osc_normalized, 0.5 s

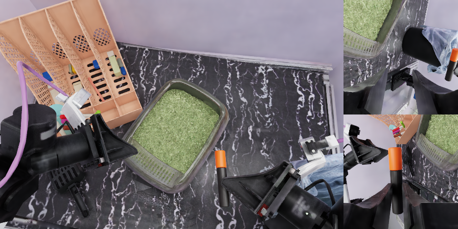R 264 -108 332, 53 74 -41, -1 -48 -88, 18. L 298 116 282, 49 -64 -59, 14 -61 78, 40. Camera 229 2 775, 33 5 -94, 15 -99 0

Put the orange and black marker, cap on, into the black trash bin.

[0.031, -0.370, 0.113, -0.593, -0.449, 0.233, 1.00, 0.418, 0.361, -0.147, 0.680, -0.024, 0.337, 0.23]
